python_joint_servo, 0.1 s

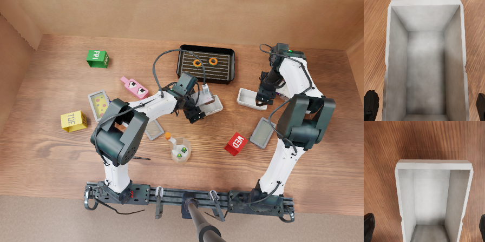R joints -4 127 106 -69 0 100, 428 -287 80, 0 1 -100, -97 26 0, 92. L joints -31 111 68 -18 19 31, 358 -25 57, 23 -52 -82, -92 -40 0, 90. Camera -19 39 858, 37 1 -93, 6 -100 1
right.servo_j([-0.066, 2.209, 1.848, -1.213, -0.007, 1.743])
right.gripper.move(0.092)
left.servo_j([-0.535, 1.944, 1.193, -0.312, 0.332, 0.539])
left.gripper.move(0.090)

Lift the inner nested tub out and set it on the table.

left.gripper.move(0.086)
